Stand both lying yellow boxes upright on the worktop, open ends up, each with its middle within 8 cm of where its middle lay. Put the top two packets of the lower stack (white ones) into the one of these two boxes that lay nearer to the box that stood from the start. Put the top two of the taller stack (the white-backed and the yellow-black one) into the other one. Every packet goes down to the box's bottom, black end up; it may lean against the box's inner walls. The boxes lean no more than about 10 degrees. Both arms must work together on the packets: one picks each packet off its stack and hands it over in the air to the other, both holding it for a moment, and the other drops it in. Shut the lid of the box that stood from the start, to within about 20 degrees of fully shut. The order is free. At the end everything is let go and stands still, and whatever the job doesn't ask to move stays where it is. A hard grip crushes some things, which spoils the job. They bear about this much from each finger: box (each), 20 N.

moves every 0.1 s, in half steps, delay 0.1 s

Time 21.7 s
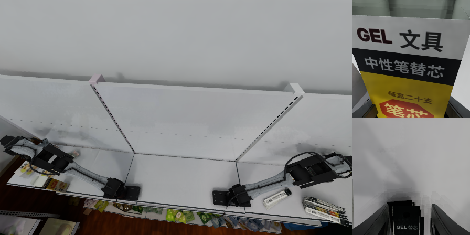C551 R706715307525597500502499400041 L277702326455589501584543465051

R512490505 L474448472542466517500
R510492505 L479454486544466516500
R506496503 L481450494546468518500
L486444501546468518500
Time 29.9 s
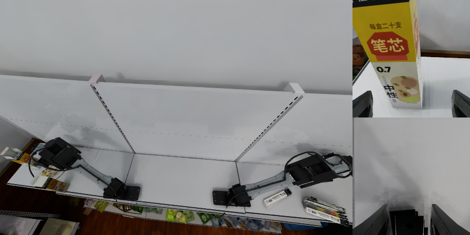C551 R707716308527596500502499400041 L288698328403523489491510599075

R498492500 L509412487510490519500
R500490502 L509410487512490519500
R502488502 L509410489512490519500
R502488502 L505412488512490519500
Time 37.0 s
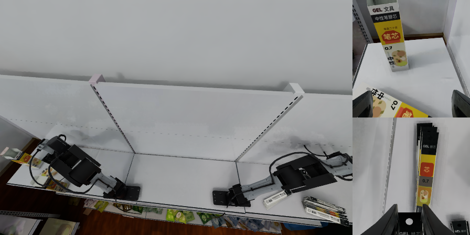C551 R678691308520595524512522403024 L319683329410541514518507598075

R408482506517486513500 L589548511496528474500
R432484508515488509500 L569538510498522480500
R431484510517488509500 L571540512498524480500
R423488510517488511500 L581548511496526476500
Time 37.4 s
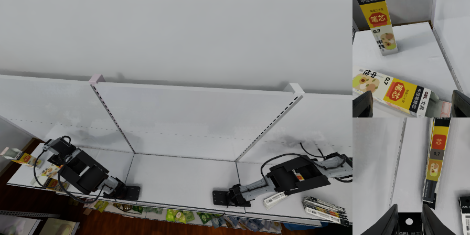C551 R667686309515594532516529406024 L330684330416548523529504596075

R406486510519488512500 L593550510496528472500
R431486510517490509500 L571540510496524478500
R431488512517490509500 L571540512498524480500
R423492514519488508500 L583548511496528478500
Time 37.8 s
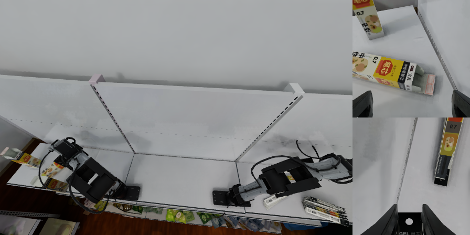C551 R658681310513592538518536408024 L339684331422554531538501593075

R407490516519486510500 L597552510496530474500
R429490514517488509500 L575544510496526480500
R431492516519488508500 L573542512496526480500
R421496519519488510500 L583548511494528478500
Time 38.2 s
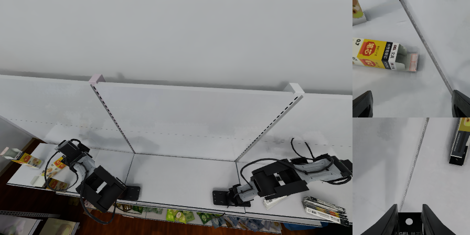C551 R646677311509588546521543412024 L350686331431560540548497588075

R407494518521486512500 L595550510496532476500
R429492518517488507500 L573542510496526480500
R429496520519486506500 L573542510496528480500
R419500521519486510500 L583548511496530478500
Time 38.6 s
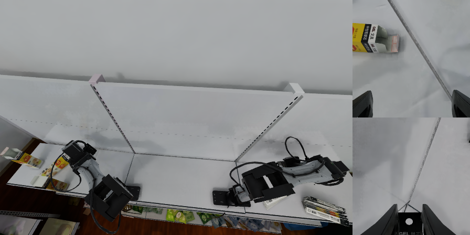C551 R635674313505585553524550417024 L362687332441565548558492581075

R405498522521484512500 L595546510498532476500
R428496522517486509500 L575542510498526480500
R428498522519484508500 L573540510498526480500
R420502523519482512500 L581544507496528476500
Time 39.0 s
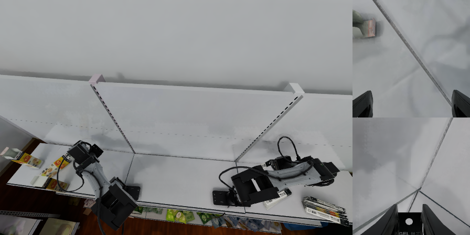C551 R623672315501580559527557422024 L373688334452567556567486573075

R406500524519480512500 L593544506496532474500
R430500522517484509500 L573538508498526480500
R427500520517482511500 L573538508498526480500
R419504519517480515500 L581538503498526476500
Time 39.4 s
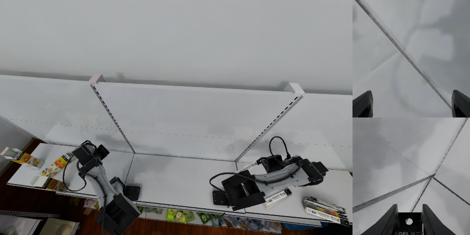C551 R611670317495576565531563429024 L384688335464568564575480564075

R407504520519478514500 L591542502498530474500
R429502518517482509500 L570536502498522478500
R427502516517482511500 L570534502498522476500
R419504513515478515500 L578534497496524474500
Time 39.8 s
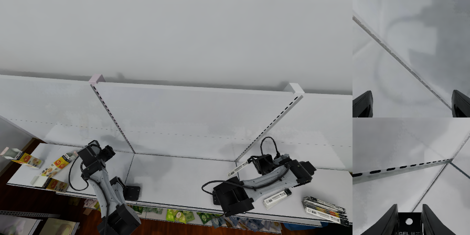C551 R598669318487571569536568437024 L394689336477569568581474553075

R407506512517476517500 L586532497498528472500
R431504512515480513500 L568530498498522476500
R428504508513478513500 L570530496496522474500
R420506505513474517500 L580530493496526472500
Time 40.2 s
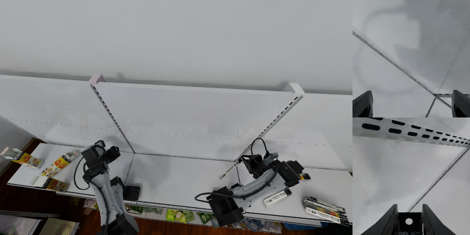C551 R584669319477565572543573447024 L406689336493569572585466541075

R408508502513472517500 L586526493496528472500
R408506500513468517500 L592522490498530470500
R407506496512466519500 L595520486495532468500
R425506496508472519500 L583520487494528470500
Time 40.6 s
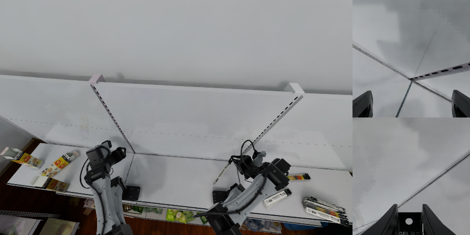C551 R569669318461560570551577462024 L419688335513567573586456525075

R427504492506472520500 L583518485493530468500
R425504486506468520500 L589514481493532468500
R437506487502476520500 L577514482494528472500
R441504485500474520500 L578512477492530471500
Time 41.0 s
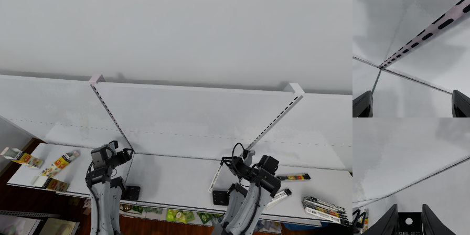C551 R559668316449554567556580477024 L430686334530563572585448510075

R436504483498470520500 L582510475489532469500
R449506486496476518500 L568514476488528473500
R446504482494474519500 L570508476488528473500
R444502483494472519500 L576504474488532471500
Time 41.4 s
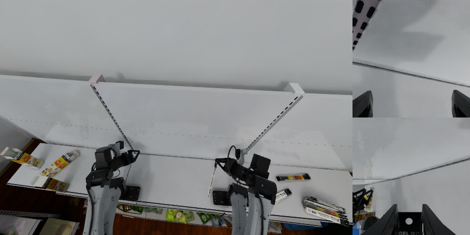C551 R549665314433546558555584497024 L442683330550557565578438495075

R457508486491478515500 L562506479490526475500
R457506486489480515500 L562502477488528475500
R451500488493474513500 L572498472488532473500
R461504487491480511500 L558504475488528477500
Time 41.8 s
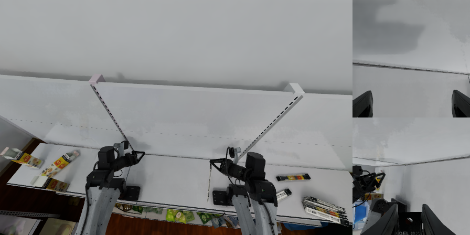C551 R541661311421539548549586511024 L451679328564550558570431482075

R457504490491482511500 L560504471484528477500
R447494490497478512500 L566500470484534475500
R457502494493484509500 L556504473484528481500
R458506498489490509500 L552510472480526482500
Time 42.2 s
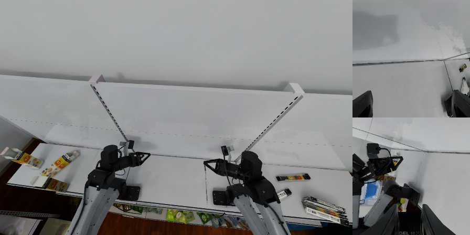C551 R532655307411529535539589525024 L462673324579540546556423470075

R448498500495488510500 L556506469480530482500
R448498498495488510500 L552508470481528484500
R444504505491492509500 L549510468479528486500
R437506509493496509500 L549508466479530488500
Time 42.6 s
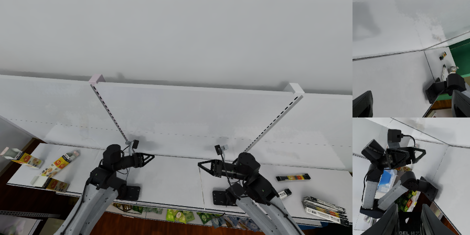C551 R522648303404516524524590537024 L470668320589531533543418462075

R430504508495496510500 L551508466479530488500
R427510512495502510500 L555502461479534488500
R423512514495504510500 L560496455479538486500
R439524519492508503500 L547508462479530492500
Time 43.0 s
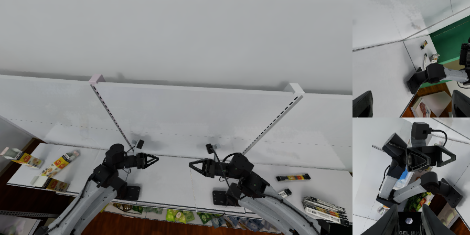C551 R511641301401502516509590544024 L478662315596523518528415456075

R456534522492512497500 L547506458479532492500
R465530519494512499500 L550498456481534490500
R473530516496510498500 L543508460479530494500
R481536516493510493500 L541510458480530498500
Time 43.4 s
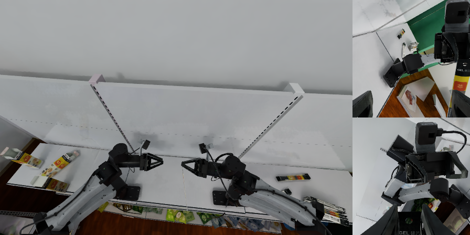C551 R505640301402498518506590544024 L486656307599512500511412453075

R489540515493508491500 L541504458482530496500
R491536513493506493500 L543504458484532495500
R491536511493504493500 L528516472484522501500
R491536511493504493500 L524518474484518505500
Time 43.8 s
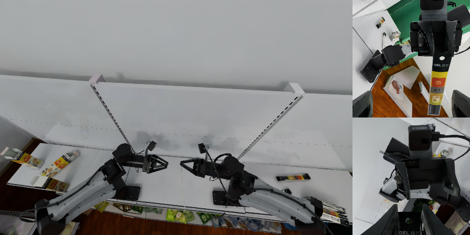C551 R505642302402500520509590542024 L491652302599506486499411455075

R493528509495504492500 L522512476488518503500
R496514504 L524508476492518501500
R500504500 L520508480492514501500
R500504500 L519506482492512501500
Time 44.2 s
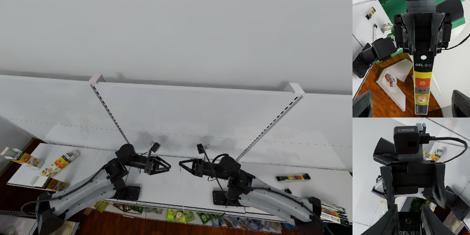C551 R504644303402502522511591541024 L493651299598504479494410456075

L515508487492510503500
L515510489492510503500
L515506489494512502500
L517504487494512502500
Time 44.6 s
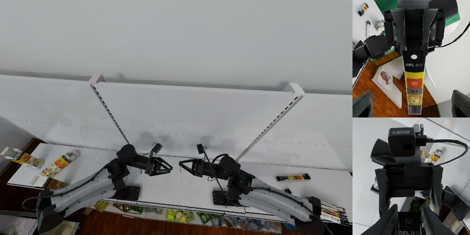C551 R504645303402502522511591541024 L495650297597502475491410458075

L515506489496510502500
L511504491496508500500
L508506495496506502500
L508510495496504504500
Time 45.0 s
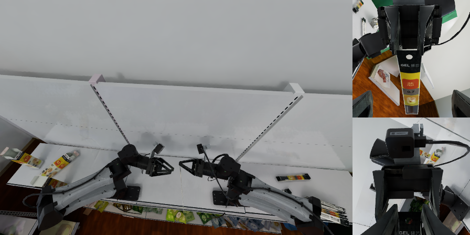C551 R504645303402502522511591541024 L496649296596500473489410458075

L508512497496504504500
L508512497496504504500
L506510500
L502504498
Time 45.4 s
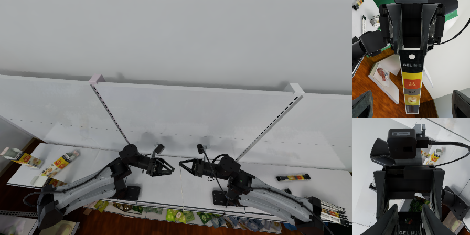C551 R504645303402503522511591541024 L496650296596502472490409460075

hold
hold
hold
hold
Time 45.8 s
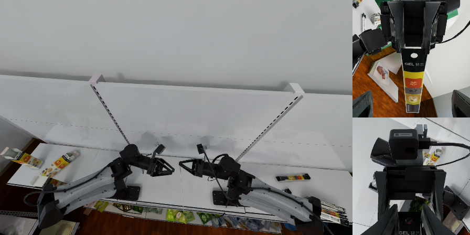C551 R504645303402503522511591541024 L496650296596502471490409460075

hold
L504500500
L508500497
L520500494
L528498494
L532498497
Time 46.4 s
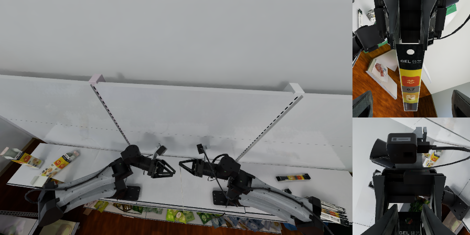C551 R504645303402503522511591541024 L499650292594502467488409461075

L530498503502492500500
L525498508502492500500
L523498508502492500500
L521496506502492498500
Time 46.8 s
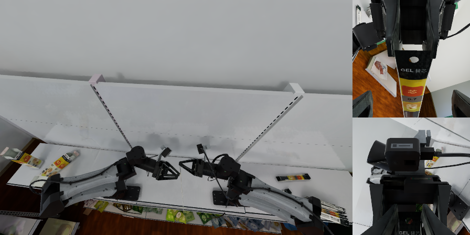C551 R504645303402503522511591541024 L503651291594503466489409461075

L521496506502492498500
L519498508500492500500
L517498509500492500500
L517496507502492500500
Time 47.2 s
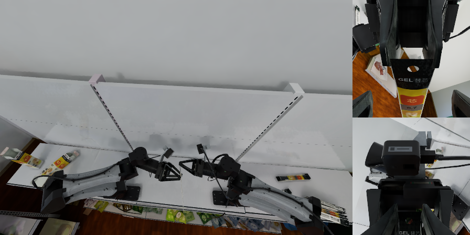C551 R504645303402503522511591541024 L506651290594503467489409461075

L511498507502492500500
L507498511502492500500
L505500512502494500500
L505500512502494500500
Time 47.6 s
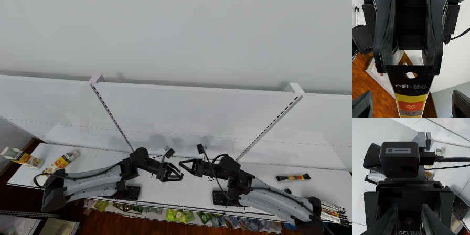C551 R504645303402503522511591541024 L507651290594503467489409461075

L503498510502494498500
L503498510502494498500
L503500508
L500502506
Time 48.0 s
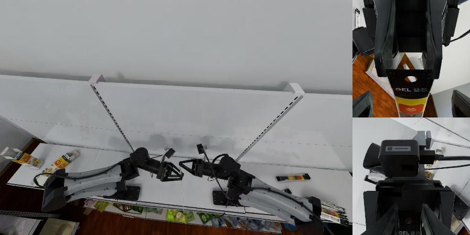C551 R504645303402503522512591541024 L507651291595502469489409460075

L500502504
hold
hold
hold
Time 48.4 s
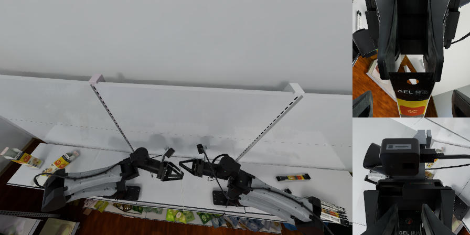C551 R504645303402503522512591541024 L507651291595502470490409460075

L500502500500500500460
L500500500500500500460
L500502500500500500463
L500502500500500500480
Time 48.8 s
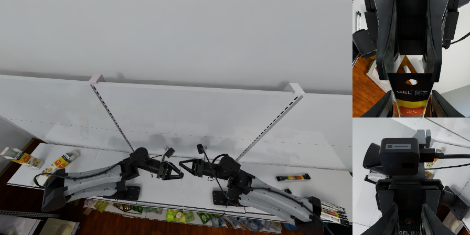C551 R504645303402503522512591541024 L507651291595502470489409460026

L500502500500500502491
L500502500500500502494
L500502500500500500494
L500502500500500500494
L500502500500500502504
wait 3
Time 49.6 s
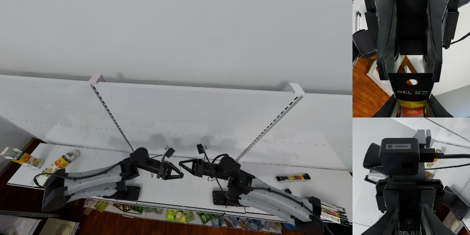C551 R504645303402503522512591541024 L507651291595502470489409459024

hold
hold
hold
L500500500498500500490
